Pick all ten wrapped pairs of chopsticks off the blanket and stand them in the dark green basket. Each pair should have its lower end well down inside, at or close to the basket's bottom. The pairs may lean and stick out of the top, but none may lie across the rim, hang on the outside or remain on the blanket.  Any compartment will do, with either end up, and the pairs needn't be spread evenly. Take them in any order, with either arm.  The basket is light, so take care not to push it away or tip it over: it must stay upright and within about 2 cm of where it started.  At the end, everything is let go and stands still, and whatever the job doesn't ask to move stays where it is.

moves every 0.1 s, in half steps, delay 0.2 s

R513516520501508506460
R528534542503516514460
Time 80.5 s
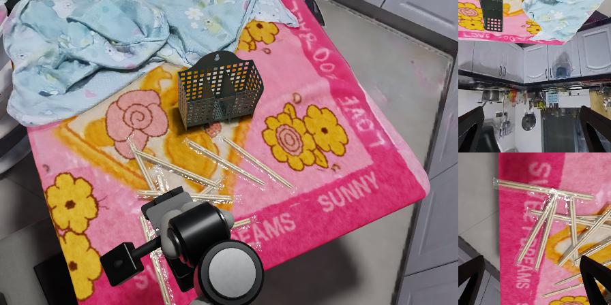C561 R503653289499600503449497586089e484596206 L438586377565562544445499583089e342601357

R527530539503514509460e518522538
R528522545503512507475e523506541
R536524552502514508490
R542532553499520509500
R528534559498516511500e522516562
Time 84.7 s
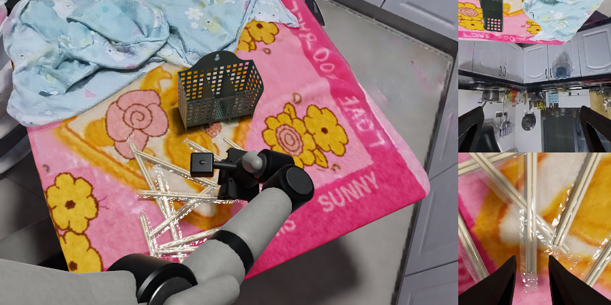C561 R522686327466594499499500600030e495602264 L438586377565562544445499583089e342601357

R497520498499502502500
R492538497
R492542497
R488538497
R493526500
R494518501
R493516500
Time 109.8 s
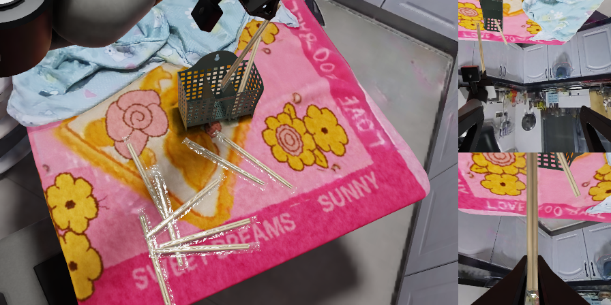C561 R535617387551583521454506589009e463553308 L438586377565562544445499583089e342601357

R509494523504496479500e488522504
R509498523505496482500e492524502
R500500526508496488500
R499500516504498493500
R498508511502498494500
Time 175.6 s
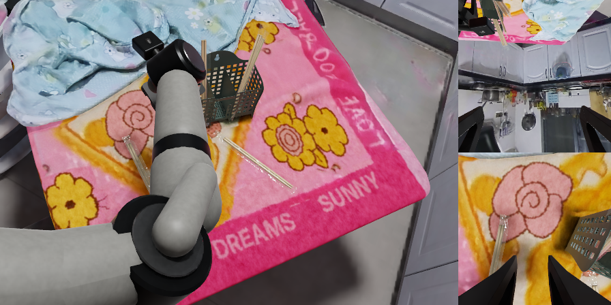C561 R488664363471593525575505566029e495583270 L438586377565562544445499583089e342601357

R451558466487512491500
R459552471489510491500
R463546473490508493500
R466540475491508496500
R475528484492506497500
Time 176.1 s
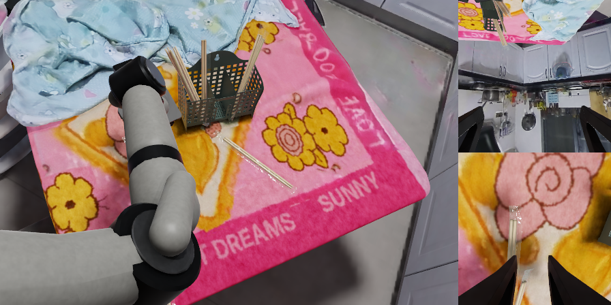C561 R480676355484597519583502556029e494590271 L438586377565562544445499583089e342601357

R477526485492504497500
R483524486493504496500
R484524485494504498500
R485522486494504498500
R489520488494504498500
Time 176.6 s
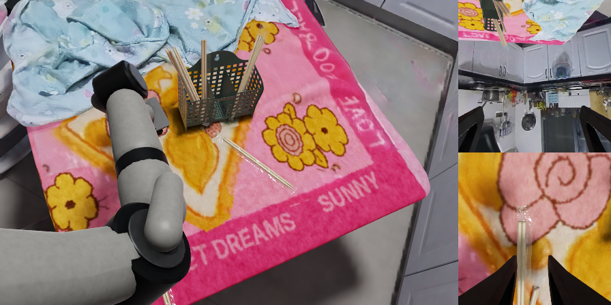C561 R477681354490598516585500552029e492595273 L438586377565562544445499583089e342601357

R486518489
R487518487496502500500
R490518486494504498500
R489516488494504498500
R489512491
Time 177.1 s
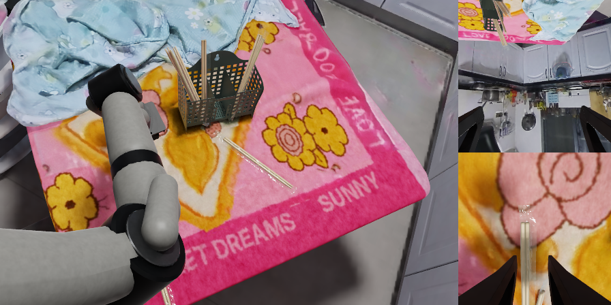C561 R475684353492599515586499550029e491598274 L438586377565562544445499583089e342601357

R491508492
R494506491
R494506491
R494506491
R494506491
R494506491
R494504494
R496504495
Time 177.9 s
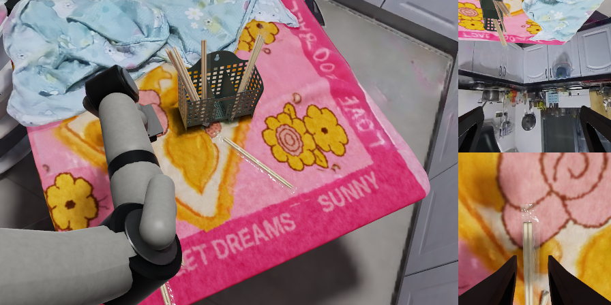C561 R475686352493599513587499549029e490600275 L438586377565562544445499583089e342601357

R498502496
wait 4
R498520496
R498540496
R497542498
R497530505
R500516512
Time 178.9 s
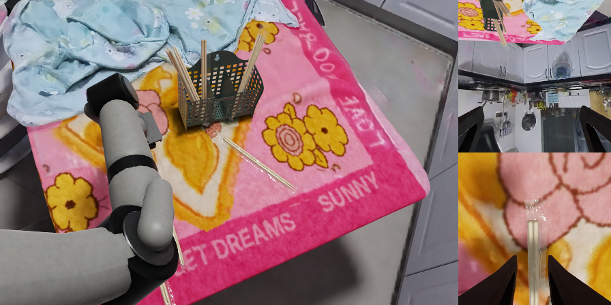C561 R474691349493599511588501548029e489601275 L438586377565562544445499583089e342601357

R502514508
R501510506
R498508506
R498508506
R501508506
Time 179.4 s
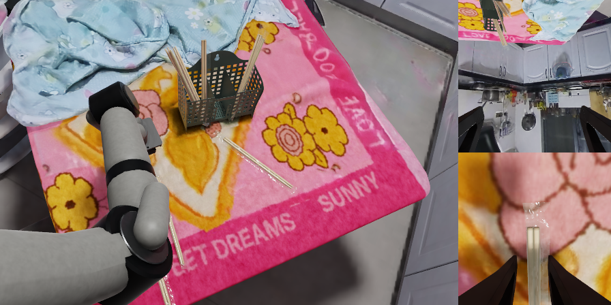C561 R474695350493599511588501548029e487604275 L438586377565562544445499583089e342601357

R501506506503498499495
R501506506503498499495
R501504506503498499492
R498504503502498501492
R496504502502498501492
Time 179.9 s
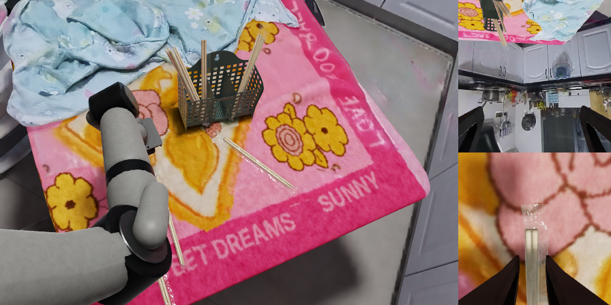C561 R474696350493599511588500548023e487604276 L438586377565562544445499583089e342601357

R494504501502498501492
R493504500501498503493
R493504500501498503495
R491504499501500503495
R491504499501500503495
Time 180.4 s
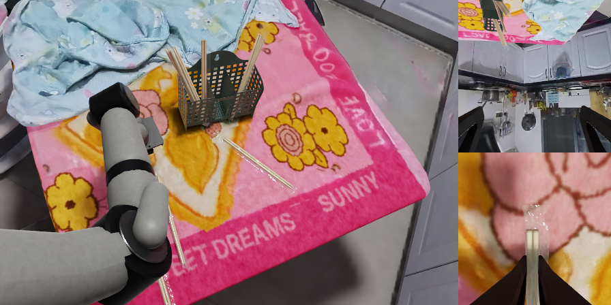C561 R475696351495599512588499548010e487604276 L438586377565562544445499583089e342601357

R491504499501498503495
R491478499499498502506
R491452499
R508424513512504508500
R531412525527510510500
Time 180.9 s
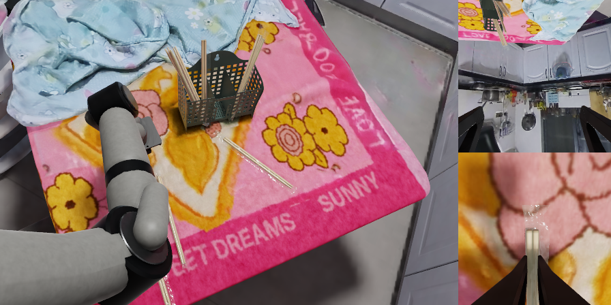C561 R473694350493599512587500549009e488603274 L438586377565562544445499583089e342601357

R559406534536514511500
R561408538535514513500
R566406545536514511500
R566406550534512510500
R562410547534512510500
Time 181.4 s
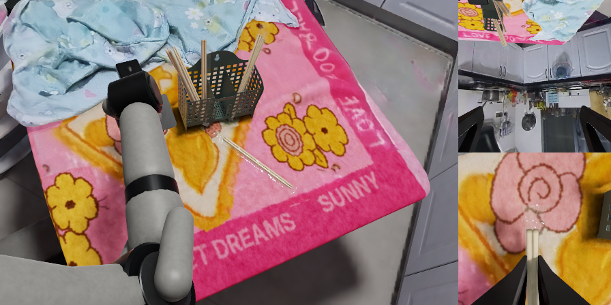C561 R481672358485592536591499541009e494598264 L438586377565562544445499583089e342601357

R566410550534512510500e506508473
R566412552536512511500e503514481
R563420550534512510500
R564424549534512510500
R567420551536514511500
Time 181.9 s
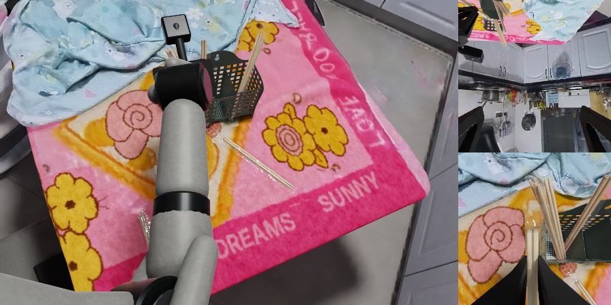C561 R497649371483575563595497530009e496598257 L438586377565562544445499583089e342601357

R570422550536514511500
R561422554537512512500
R561428554537512512500
R562434552538514511500
R556446546536512511500
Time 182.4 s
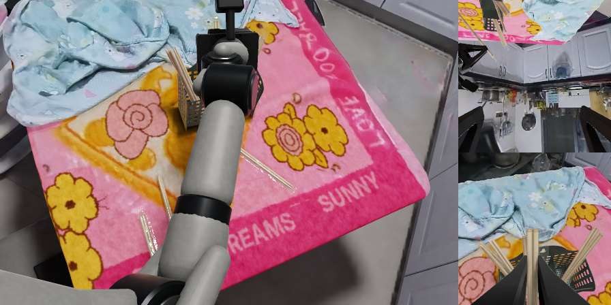C561 R515630383487551585599498516009e496601259 L438586377565562544445499583089e342601357

R548458540532510509500
R535472530524508506500
R529482526521508504500
R529486521521508504500
R529488519519508503500
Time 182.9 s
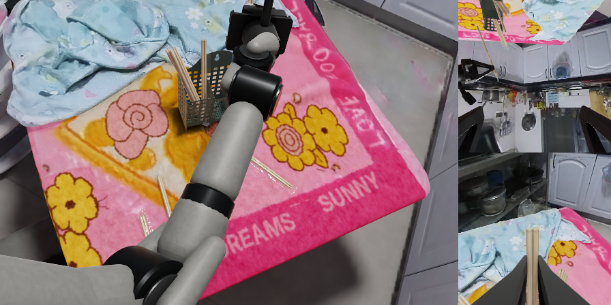C561 R527619393493526596600504506009e493606266 L438586377565562544445499583089e342601357

R523492515515506503500
R514492511509502501500
R513492509509502501500
R513492509510504499500e489514514
R513496506510504499500
